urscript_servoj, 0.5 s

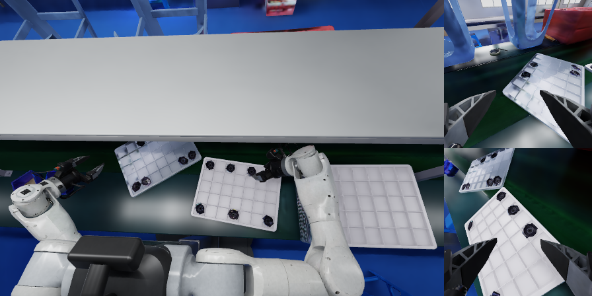R joints -97 -13 88 -92 35 43 70, 337 -345 121, 8 56 -82, 65 -65 -38, 80. L joints 102 -73 -141 -114 17 36 -83, 354 404 170, 76 -31 -57, -40 -92 -3, 80. Camera 121 -234 973, 36 7 -93, 4 -100 -6
servoj([-1.6979, -0.2329, 1.5416, -1.5986, 0.6124, 0.7518, 1.2141]) # right
rq_move(0) # right
servoj([1.7799, -1.2711, -2.4584, -1.9959, 0.2980, 0.6268, -1.4490]) # left
rq_move(0) # left

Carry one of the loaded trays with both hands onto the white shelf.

servoj([-1.4930, -0.1480, 1.2204, -1.6895, 0.6800, 0.6323, 0.9860]) # right
